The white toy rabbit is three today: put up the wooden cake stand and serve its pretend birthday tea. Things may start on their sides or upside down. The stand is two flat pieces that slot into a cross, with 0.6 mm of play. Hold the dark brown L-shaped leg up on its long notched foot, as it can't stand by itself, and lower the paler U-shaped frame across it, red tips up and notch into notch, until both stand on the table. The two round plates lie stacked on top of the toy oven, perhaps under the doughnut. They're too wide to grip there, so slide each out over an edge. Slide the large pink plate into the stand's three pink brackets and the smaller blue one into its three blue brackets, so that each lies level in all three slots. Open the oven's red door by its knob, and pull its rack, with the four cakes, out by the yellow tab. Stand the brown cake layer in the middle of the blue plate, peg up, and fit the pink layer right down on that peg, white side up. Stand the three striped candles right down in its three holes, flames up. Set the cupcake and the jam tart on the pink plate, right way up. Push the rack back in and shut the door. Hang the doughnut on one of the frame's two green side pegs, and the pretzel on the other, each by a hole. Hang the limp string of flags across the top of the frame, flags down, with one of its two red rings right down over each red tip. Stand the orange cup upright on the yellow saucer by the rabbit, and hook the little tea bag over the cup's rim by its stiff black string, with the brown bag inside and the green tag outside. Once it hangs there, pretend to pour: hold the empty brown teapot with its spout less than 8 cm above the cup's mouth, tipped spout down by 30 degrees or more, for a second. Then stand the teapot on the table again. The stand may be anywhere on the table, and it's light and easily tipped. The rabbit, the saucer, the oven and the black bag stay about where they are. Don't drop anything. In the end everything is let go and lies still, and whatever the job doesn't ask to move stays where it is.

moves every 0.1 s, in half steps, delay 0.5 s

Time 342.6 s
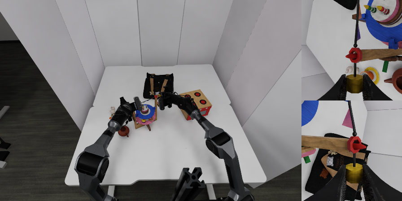C547 R513677428448545573479411540019 L462677401491569572533570437019

R496504498496500498523 L496504500498498499524
R496504498498498499515 L496502500497498501515
R496502498
R498504499
R498504499
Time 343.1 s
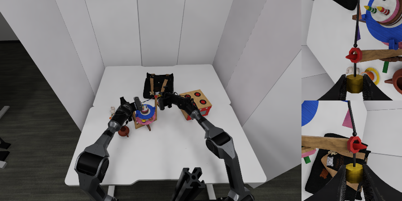C547 R513677428448544573479411540023 L462677401491569572533570437023

R511494485 L501488485
R525484470 L504472469497502501500
R538474458498502504500 L503460455499502497500
R544464454498504508500 L506450445500504496500
R554476455484510519500 L499480437492502483500
